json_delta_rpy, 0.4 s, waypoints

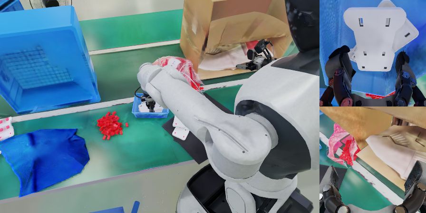R 358 -348 215, 94 24 -24, 25 -97 -1, 120. L 523 130 27, 5 2 -100, -96 29 -4, 77. Camera -57 514 976, 46 -37 -81, -62 -79 0

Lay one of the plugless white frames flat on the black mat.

{"left": {"position": {"x": 0.6, "y": 0.3, "z": -3.6}, "rotation": {"roll": 0.3, "pitch": -0.3, "yaw": 0.0}, "grip": 0.37}}
